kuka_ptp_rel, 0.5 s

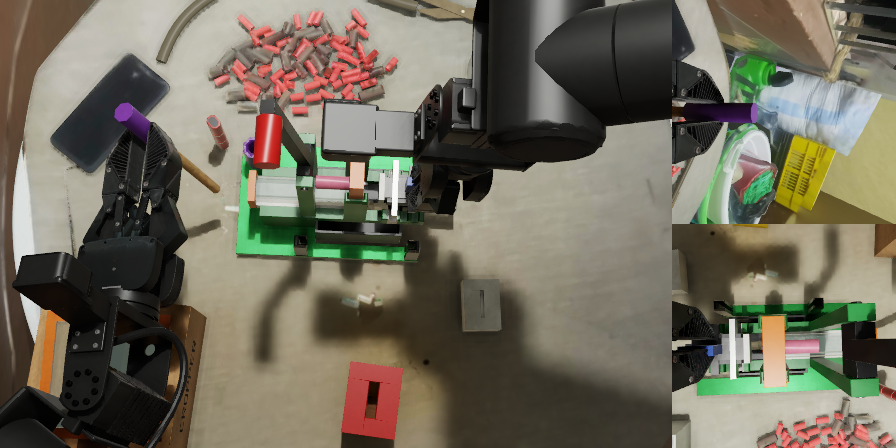R joints -110 -37 129 -115 -87 50 2, 379 -135 128, 3 12 -99, 97 -25 0, 9. L joints 11 40 -32 -126 44 0 33, 451 120 216, 95 -23 -20, -16 -94 30, 18. Camera 176 -3 1005, 20 -4 -98, -20 -98 0

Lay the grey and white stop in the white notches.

R: PTP_REL {A1 1.41, A2 0.44, A3 0.37, A4 0.88, A5 0.80, A6 -0.84, A7 -0.33}
R: GRIP(0.0)
L: PTP_REL {A1 -6.16, A2 -3.58, A3 -6.27, A4 2.52, A5 -12.86, A6 4.12, A7 -0.64}
L: GRIP(0.0)
